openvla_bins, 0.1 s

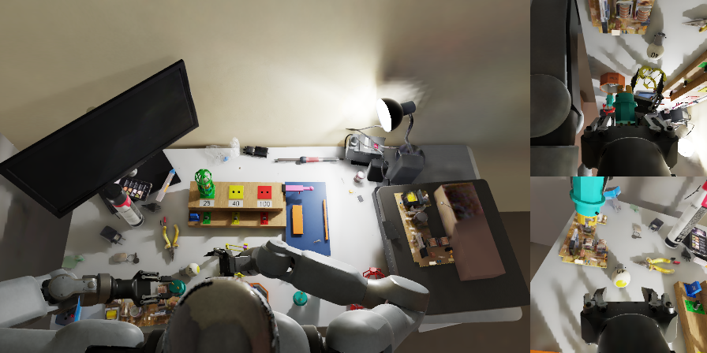R -188 290 1242, -73 22 65, -10 -97 21, 65. L -244 309 1083, 84 12 53, -15 -89 43, 34. Camera 1305, 2 -44 -90

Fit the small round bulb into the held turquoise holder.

121 131 131 128 128 128 166 128 128 128 128 128 128 0
